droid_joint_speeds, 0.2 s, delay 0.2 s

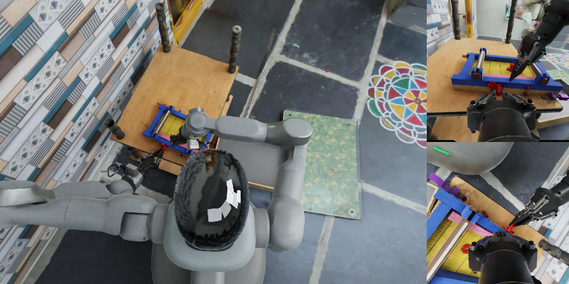R joints 23 78 -61 99 -20 19 -61, 359 209 414, 1 45 -90, -32 85 42, 0. L joints 50 15 45 -137 -68 -29 -21, 333 256 398, 80 -34 -50, -33 -94 11, 13. Camera -41 0 1533, 36 2 -93, 9 -100 2

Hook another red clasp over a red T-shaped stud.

[0.00, 0.00, 0.00, 0.00, 0.00, 0.00, 0.00, 1.00, 0.04, -0.17, 0.03, -0.09, 0.52, 0.32, -0.61, 1.00]
